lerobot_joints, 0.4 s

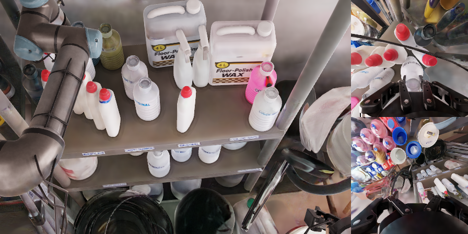R joints 46 -127 110 -95 -69 -42, 379 -318 532, 50 1 -87, -3 100 0, 88. L joints 99 -49 64 -113 -96 34, 764 499 242, 15 -7 -99, 42 91 -1, 42. Camera 86 -46 1546, 38 11 -92, 28 -96 0
{"right_j1.pos": 45.5, "right_j2.pos": -126.7, "right_j3.pos": 109.7, "right_j4.pos": -94.9, "right_j5.pos": -69.3, "right_j6.pos": -41.8, "right_grip.pos": 100, "left_j1.pos": 99.1, "left_j2.pos": -49.1, "left_j3.pos": 64.2, "left_j4.pos": -112.7, "left_j5.pos": -95.5, "left_j6.pos": 33.8, "left_grip.pos": 47}

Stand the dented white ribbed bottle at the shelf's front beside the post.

{"right_j1.pos": 45.5, "right_j2.pos": -126.7, "right_j3.pos": 109.7, "right_j4.pos": -94.9, "right_j5.pos": -69.3, "right_j6.pos": -41.8, "right_grip.pos": 100, "left_j1.pos": 99.1, "left_j2.pos": -51.7, "left_j3.pos": 51.5, "left_j4.pos": -98.0, "left_j5.pos": -95.5, "left_j6.pos": 33.7, "left_grip.pos": 2}
